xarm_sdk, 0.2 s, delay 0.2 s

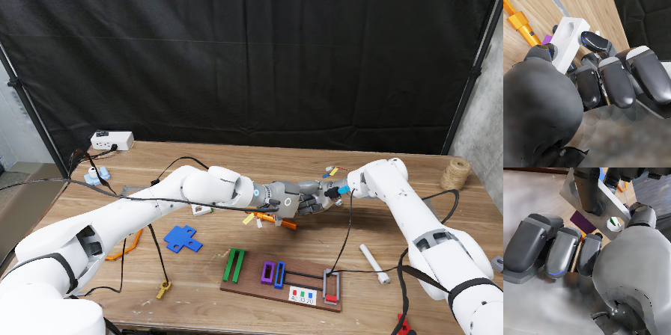R 623 -6 117, -42 90 -11, -34 -4 94, 58, tips -78 -130 231, -75 -199 232, -31 -138 134, -12 -143 127, 7 -146 125. L 596 -3 112, 75 13 -65, 18 -98 0, 13, tips -48 159 217, -49 181 218, -18 147 127, 0 152 117, 17 159 112. Camera -65 50 836, 75 2 -66, 4 -100 1
right.set_servo_cartesian([623.0, -5.7, 117.0, 96.7, 19.0, -153.1])
right.set_gripper_position(512)
right.move_thumb(-78.4, -130.2, 231.1)
right.move_index(-75.5, -198.7, 232.0)
right.move_middle(-30.7, -137.7, 134.5)
right.move_ring(-12.2, -142.5, 127.0)
right.move_little(6.9, -145.6, 124.9)
left.set_servo_cartesian([595.6, -3.3, 111.7, 179.7, -49.6, 10.4])
left.set_gripper_position(114)
left.move_thumb(-47.8, 159.5, 216.9)
left.move_index(-49.1, 181.2, 218.1)
left.move_middle(-17.9, 146.8, 126.6)
left.move_ring(-0.3, 152.5, 117.0)
left.move_little(17.2, 159.0, 111.9)

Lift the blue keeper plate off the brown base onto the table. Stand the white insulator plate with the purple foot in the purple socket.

right.set_servo_cartesian([632.6, -25.7, 121.1, 96.5, 19.1, -153.1])
right.set_gripper_position(543)
left.set_servo_cartesian([565.9, -0.5, 112.4, 180.5, -46.1, 6.5])
left.set_gripper_position(0)
left.move_thumb(-47.9, 159.3, 216.9)
left.move_index(-49.1, 181.3, 218.2)
